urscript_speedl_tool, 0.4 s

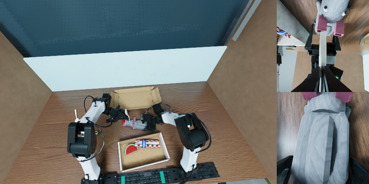R 32 847 377, -64 77 5, 11 2 99, 75. L -94 717 378, 80 60 -3, -2 7 100, 7. Camera 872, -2 76 65, 100 2 0

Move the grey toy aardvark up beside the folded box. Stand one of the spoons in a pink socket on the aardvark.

speedl(in_tool([-0.026, -0.014, 0.020, 0.04, -0.02, 0.04]), a=5) # right
rq_move(161) # right
speedl(in_tool([0.000, 0.000, 0.000, 0.00, 0.00, 0.00]), a=5) # left
rq_move(255) # left
